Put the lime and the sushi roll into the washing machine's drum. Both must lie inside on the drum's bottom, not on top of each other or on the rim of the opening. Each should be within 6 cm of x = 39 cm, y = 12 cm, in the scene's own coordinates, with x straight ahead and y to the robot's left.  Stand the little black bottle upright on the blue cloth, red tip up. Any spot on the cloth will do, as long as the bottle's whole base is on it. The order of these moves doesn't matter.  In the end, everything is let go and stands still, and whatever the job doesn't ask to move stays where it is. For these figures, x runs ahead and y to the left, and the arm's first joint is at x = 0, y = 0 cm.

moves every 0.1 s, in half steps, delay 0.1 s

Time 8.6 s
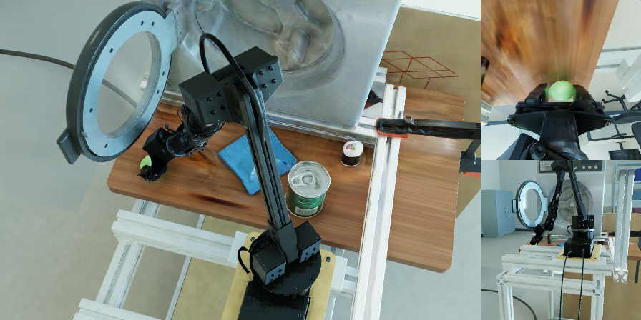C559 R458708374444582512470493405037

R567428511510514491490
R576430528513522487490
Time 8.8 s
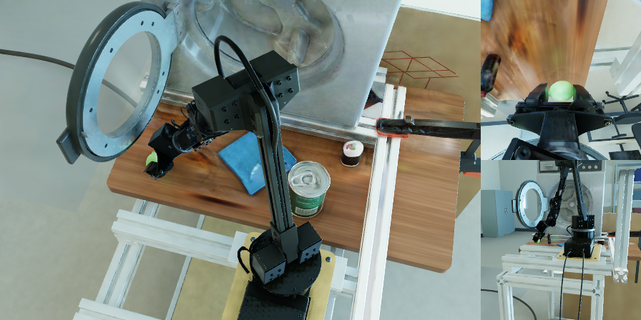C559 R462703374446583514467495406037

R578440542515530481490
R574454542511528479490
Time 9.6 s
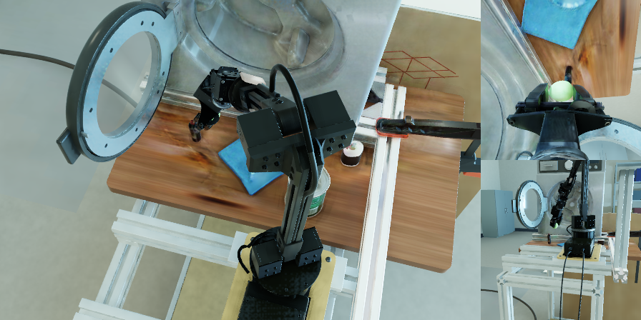C559 R486687387477590536442517420037

R554474543499520486490
R559474547499522486490
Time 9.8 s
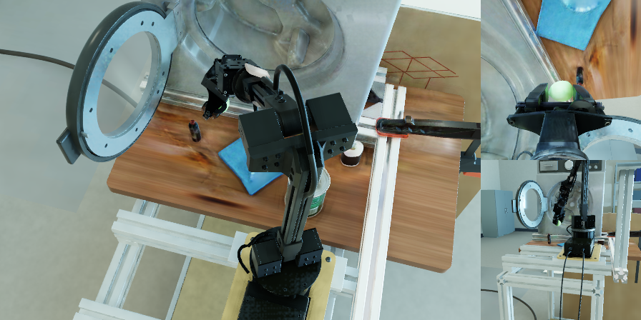C559 R490684391483591538439521424037

R555482553499520490490
R553494555498520494490
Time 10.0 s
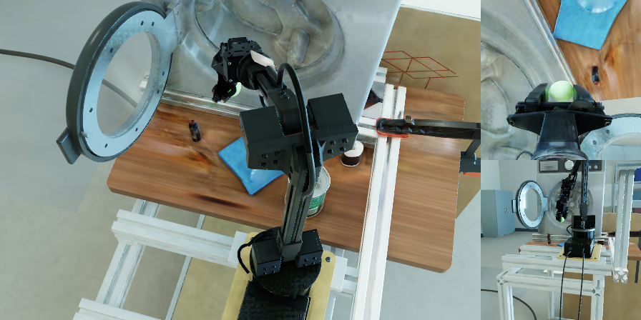C559 R495680396489591541435525428037

R553496557498520494490
R534500532498512496490
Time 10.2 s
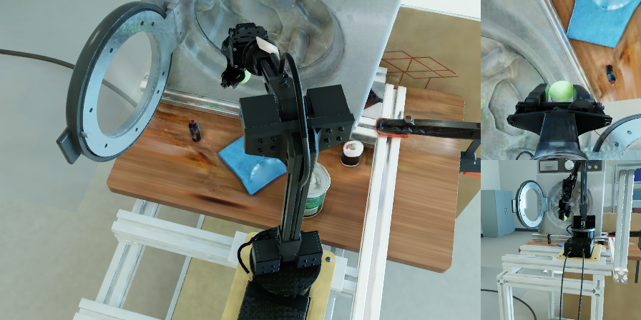C559 R499679402494591542431526432037

R530506532498512500490
R534508542498512500490
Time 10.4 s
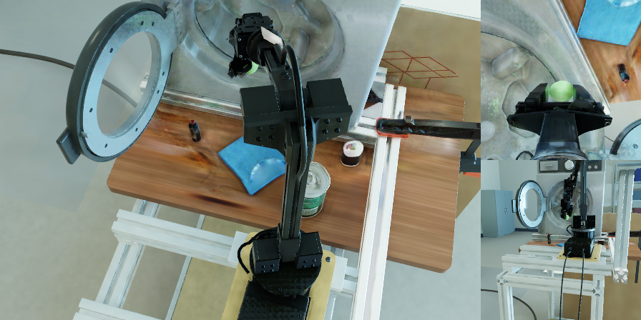C559 R502678406496591542429527435037

R536508546498514500490
R532508534498512500490
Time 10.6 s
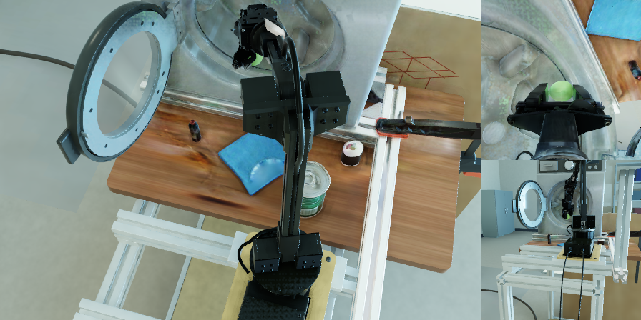C559 R504678411497590543427528438037

R523508519498508500490
R519514513498506498490
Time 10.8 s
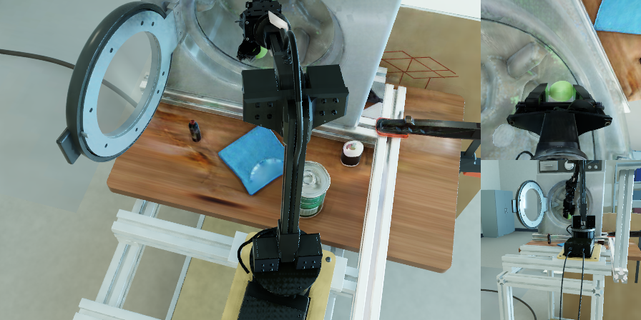C559 R506678414498590543425528440037

R517518515
R515520513
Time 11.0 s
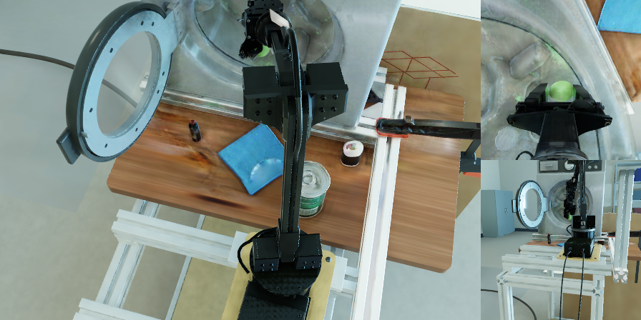C559 R507679416499590543425528440037

R515516511
R515514509498504500490
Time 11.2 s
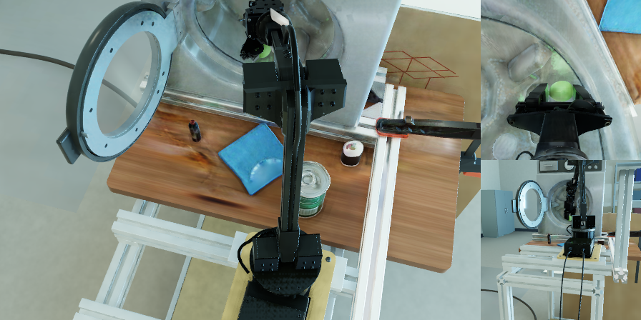C559 R508681417500591542425527440037

R515514509
R513514511
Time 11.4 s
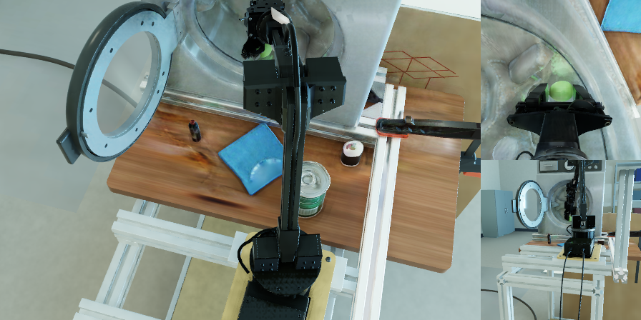C559 R508682418500591542424527441037

R513512511
R510510505498504500514
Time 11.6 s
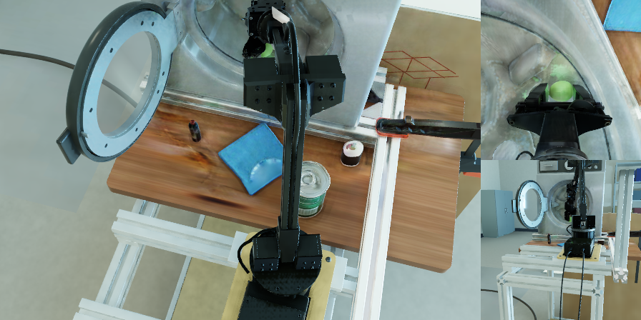C559 R509683419500591542424527441037

R508506502498504500508
R508504502500502500505
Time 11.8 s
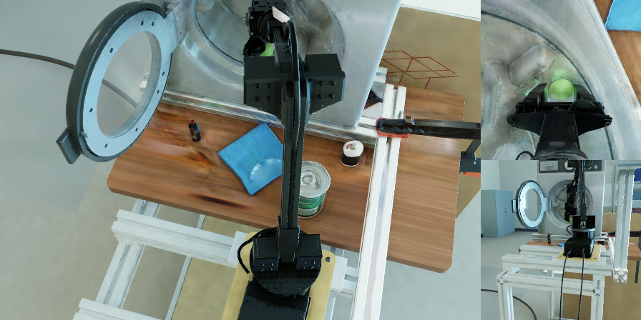C559 R509683419500591542424527441043

R508504500
R508506500
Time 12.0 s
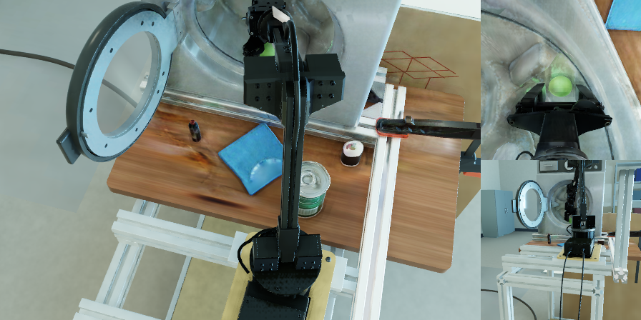C559 R509683419500591542424527441045

R508504500
R508504500
R508504500
R508504500
R508504500
R508506500
R508504500
